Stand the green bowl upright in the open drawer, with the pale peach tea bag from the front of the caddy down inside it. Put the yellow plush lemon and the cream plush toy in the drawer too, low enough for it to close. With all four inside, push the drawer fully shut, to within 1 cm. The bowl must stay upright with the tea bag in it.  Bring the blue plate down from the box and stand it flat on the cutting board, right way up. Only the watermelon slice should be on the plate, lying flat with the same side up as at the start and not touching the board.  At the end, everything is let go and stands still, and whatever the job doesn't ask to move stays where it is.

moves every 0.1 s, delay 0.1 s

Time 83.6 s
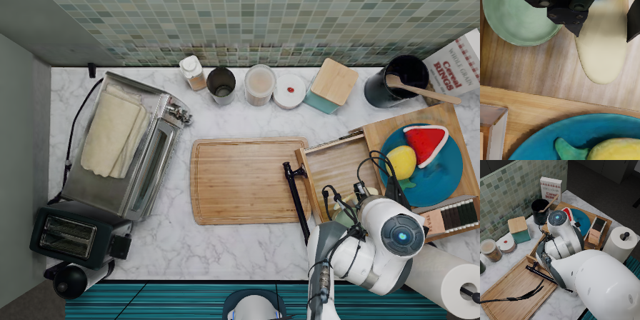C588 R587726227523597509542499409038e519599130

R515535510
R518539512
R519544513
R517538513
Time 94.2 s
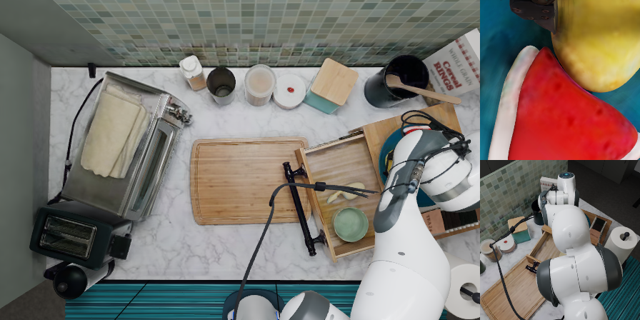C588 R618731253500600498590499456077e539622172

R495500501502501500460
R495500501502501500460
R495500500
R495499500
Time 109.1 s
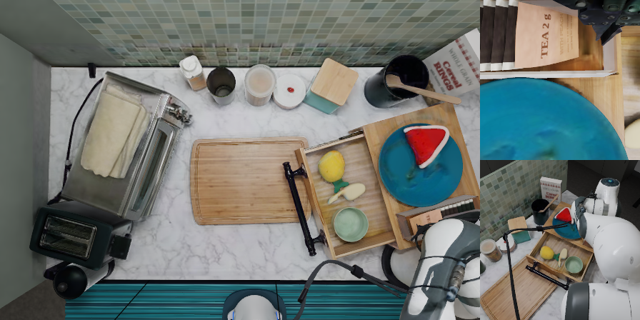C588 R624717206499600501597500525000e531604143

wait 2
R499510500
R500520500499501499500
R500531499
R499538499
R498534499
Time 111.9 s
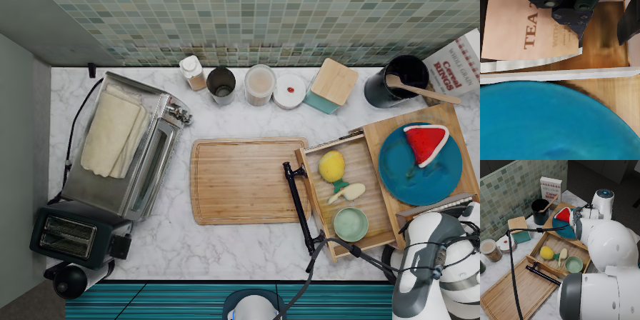C588 R628730206503600501597497524034e535606149

R509499500500507503532
R509499500499508503528
R506500499499508503523
R502501499499507503516
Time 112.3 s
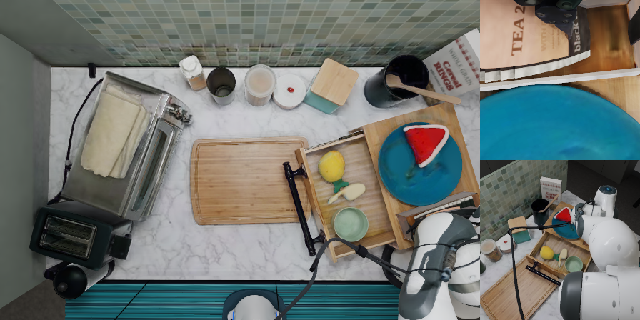C588 R631727207503600502598497521056e535607149

R498506498498506504508
R495509498498505504500
R495509498498505504500
R495509498498505504500
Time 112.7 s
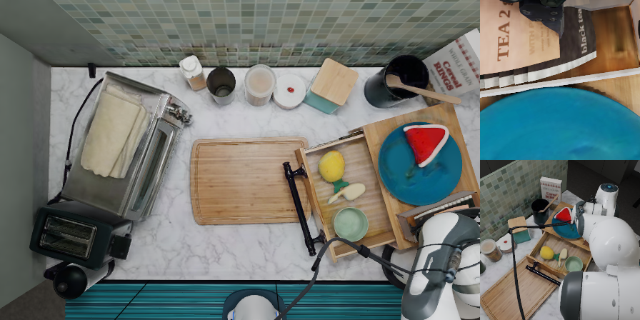C588 R632725207503600502598496519068e535607149

R495509498498505504500
R495509498498505504500
R495509498498504504500
R495509498498504504500
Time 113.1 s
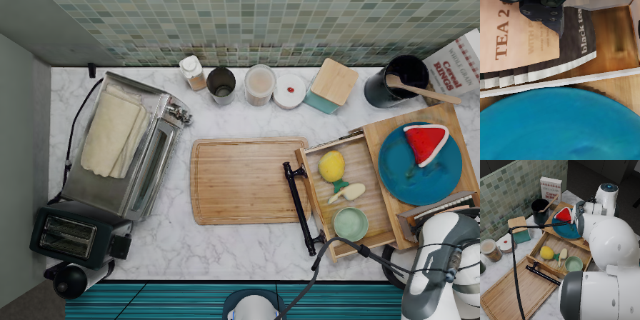C588 R632725207503600502598497519068e535607149

R495509498498504504500
R495509498498504504500
R495509498499504503500
R495509498499504503500
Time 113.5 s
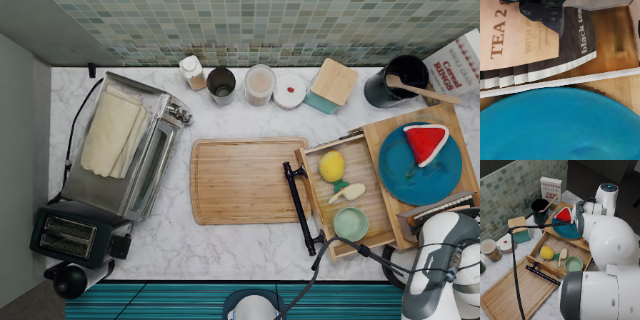C588 R632725207503600501598497519068e535607149

R495509498499504503500
R495509498499504503500
R495502498499504503500
R495495498499504503500
R494482497499504503500
R493469497499504503500
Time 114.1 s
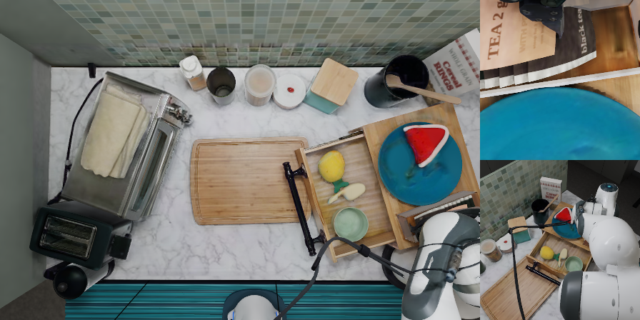C588 R632725207503600501598497519068e535607149

R494470497500504498460
R495474497501503492460
R495481495502502485460
R493487496504501479474
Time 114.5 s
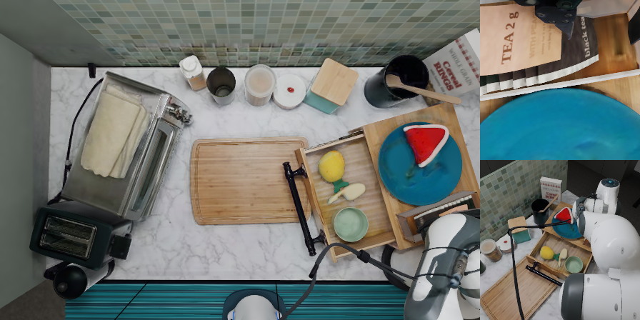C588 R633719208507600501598493518043e534606147

R490491496505500477491
R486491495506500477500
R485490495507499477500
R487489496508499477500
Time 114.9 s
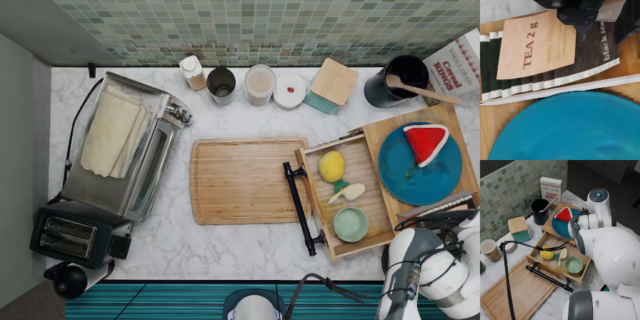C588 R636718207531595503593469519026e528602139

R488489497508499477500
R488490497509499477500
R491490496508499477500
R492489496508499477500
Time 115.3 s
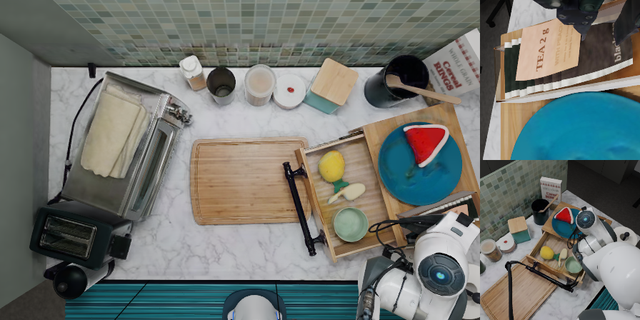C588 R636717207554584509581445519026e525600131

R494487497508499477500
R496485498508499476500
R499487500507499481500
R502489499506501486500
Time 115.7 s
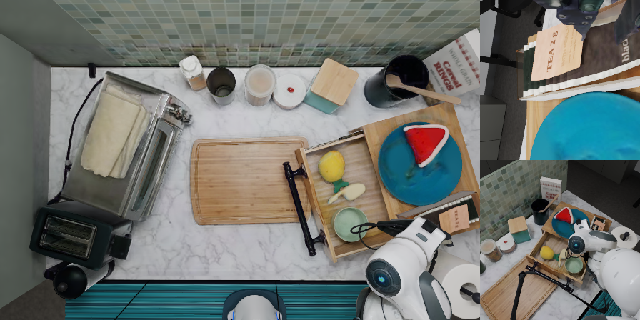C588 R635717207571569516566427517026e523599129

R506490498504501489500
R508491498503501490500
R508493498503502492500
R505495499502502494500
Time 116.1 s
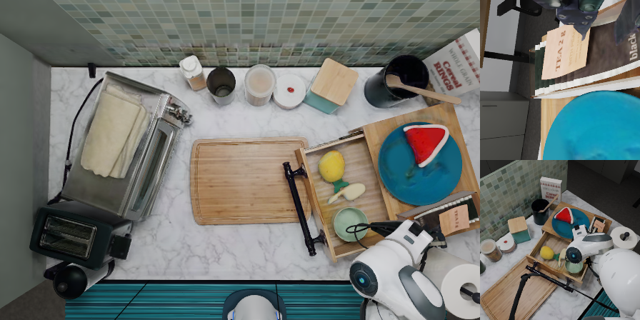C588 R636716207577561519559421516026e523599129

R504495500502502496500
R503496500502502496500
R503496500502502497500
R503496500502501497500
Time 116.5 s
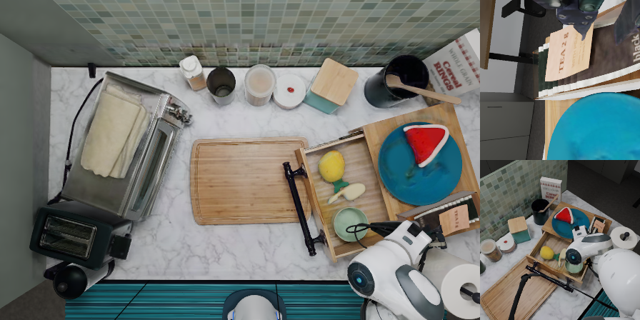C588 R636716207578560519558420515026e523599129

R502496500501501497500
R502496500501501497500
R502496500502502497500
R502496500502502497500
R502496500502501497500
R502496500501501497500
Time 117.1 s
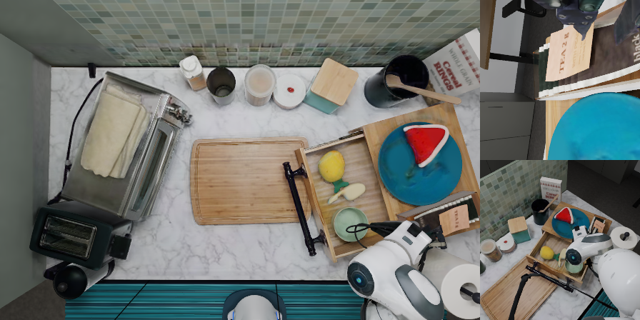C588 R637716207578560519558420515026e523599129

R502496500501501497500
R502496500501502497500
R502496500501502497500
R502496500501502497500
R502497500501502497500
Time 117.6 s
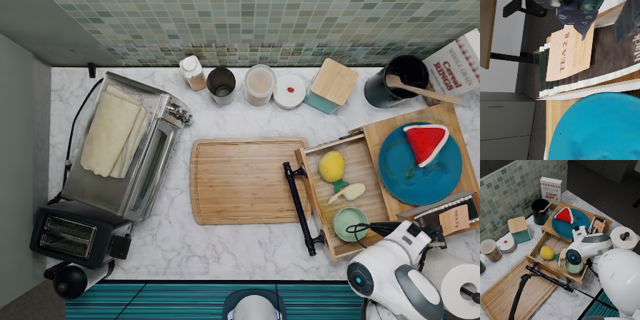C588 R637716207578559519557419515026e523599129

R502497500502502497500
R502498500
R502498499
R502498499
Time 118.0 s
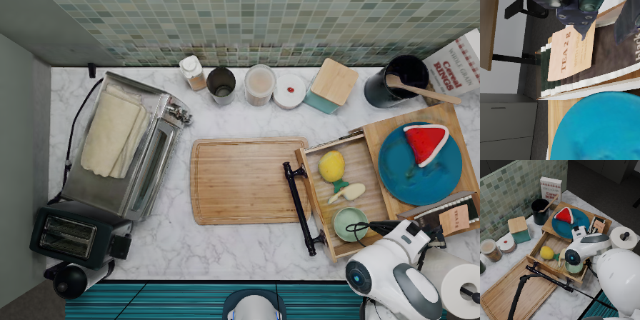C588 R637715207579558519557419514026e523599130

R502498499
R502498499
R502498499
R502498499
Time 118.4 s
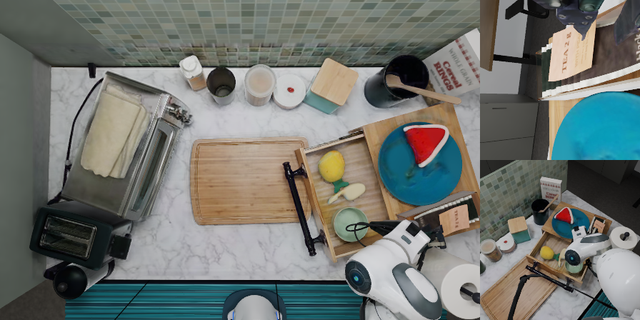C588 R637715207579558519556418513026e523599130

R501498499
hold
hold
R504500498500504500500
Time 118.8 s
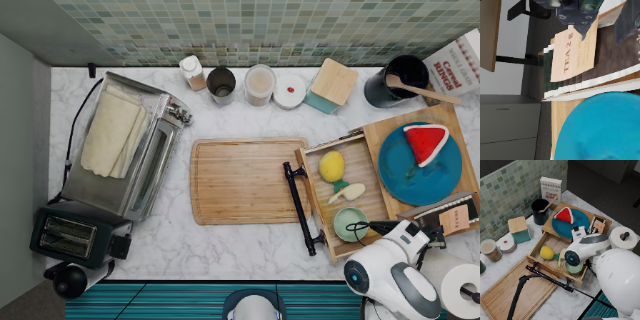C588 R637715207580557519556418513026e523599130

R508501497500507500500
R512505498500507501500
R514510501500506502500
R514510503500504502500
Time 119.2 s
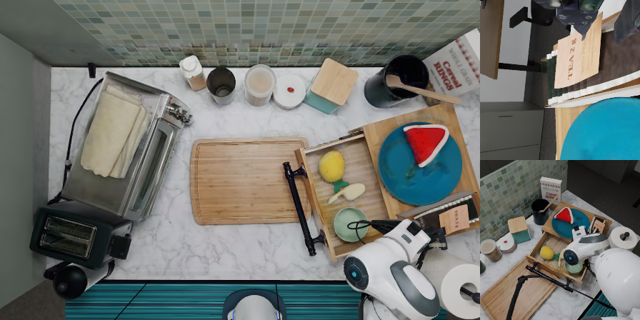C588 R639715206581556515555417511026e523599131

R515510504500503502500
R514509505
R513508505
R513507505
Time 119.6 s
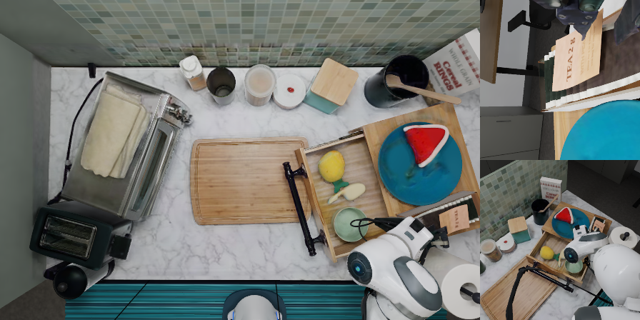C588 R641717206582556513555417510026e525600134

R513507505
R513507505
R511506505
R508504505
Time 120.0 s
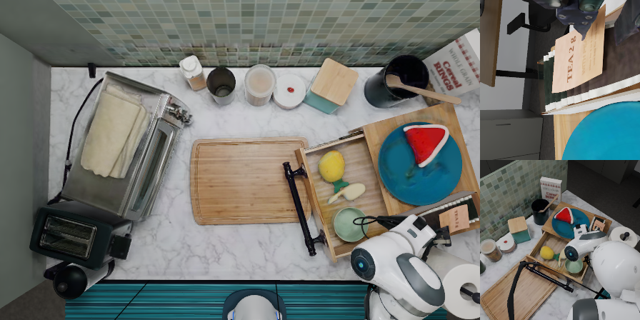C588 R644719206582556512555417510026e527601136

R506502506
R504501505
R504501505
R503501505
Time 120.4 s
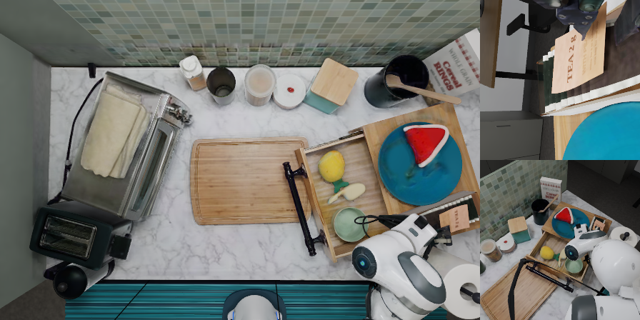C588 R645720206582556512555417509026e528601138

R503501505
R503501505
R503501505
R503501505
R503501504
R503501502
R502502501
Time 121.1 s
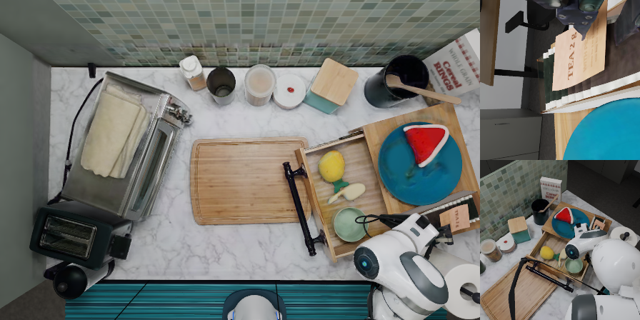C588 R645720207581557513556418509026e528602138

R501502501
hold
R499502500
R498502499
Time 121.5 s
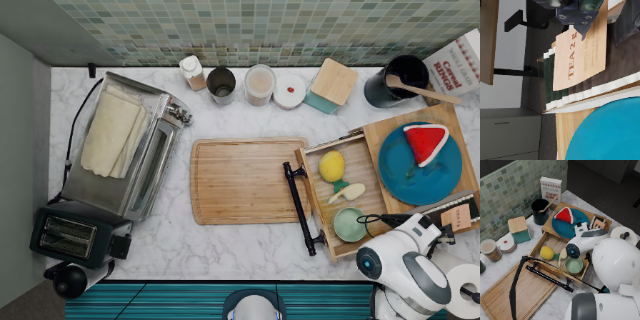C588 R646720208581557513556418509026e529602138

R498502499
R498502499
R498502499
R498502499
R498502499
R498502499
R498502499
R498502499
R498502499
R498502499499500500474
R498502499499500500474
R498501499499500500474
R498500499500500500490
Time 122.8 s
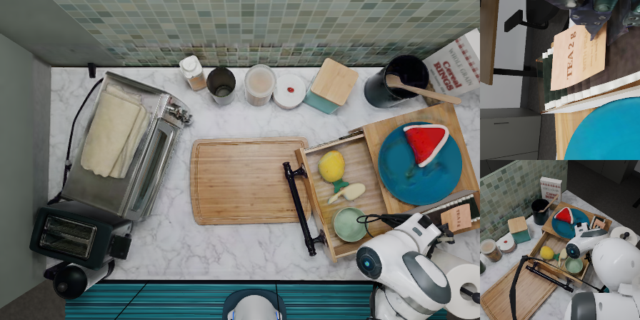C588 R646720208581557513556418509009e529602139

R496503498499500501493
R496503498499500501493
R496503498499500501493
R496503498
R496503498
R496503498
R496503498
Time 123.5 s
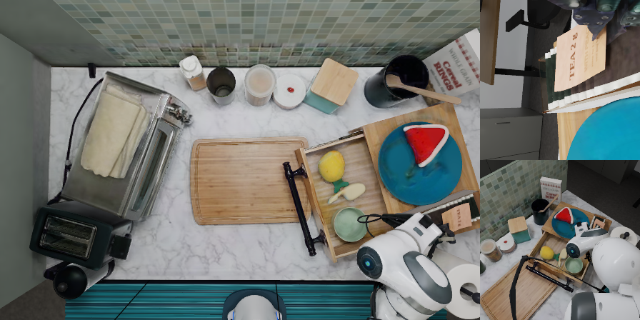C588 R647719208581557513556418509007e529602139

R494489498
R492476498
R490462498
R490450497
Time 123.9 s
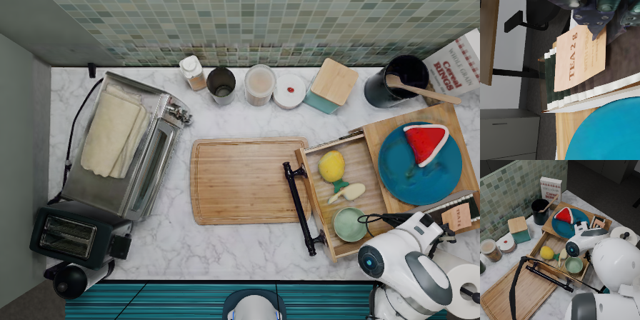C588 R646718208580558512557419511006e528602138

R491455496
R492465495503500498495
R494477495503500498500
R496484495502501498500
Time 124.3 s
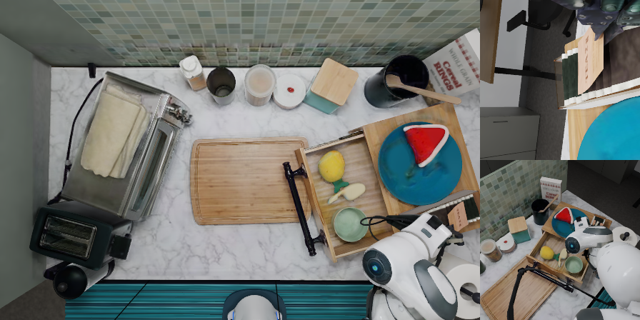C588 R644710208580559513558419511002e525600132

R500484497502501498500
R501483498502501498500
R501483498502501497498
R501483498502501498498
R501483498502501497498
R501483498502501497498
R501483498502501497498
R501483497502501497499
R501483497502501497499
R501483497502501498499
R502483497502501498498
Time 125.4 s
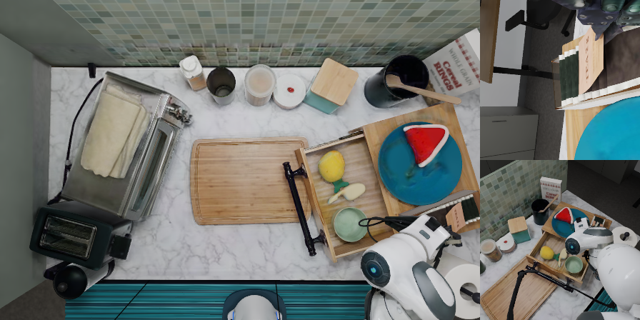C588 R643710208580559513558419511001e524600131

R502484498502501498499
R502485498502501498499
R501485498
R501485498
R501485498
R501485498
R501485498
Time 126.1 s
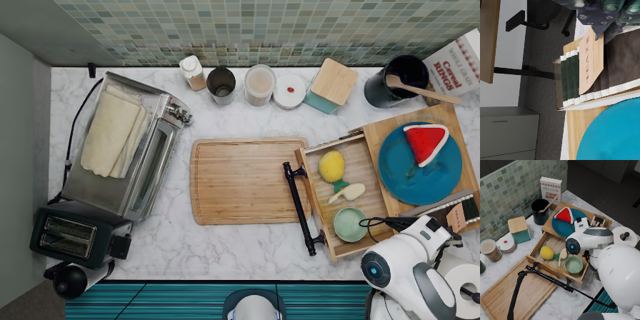C588 R643710208580559513558419511001e524600131

R501487498
R501491498
R500496498
R500499498
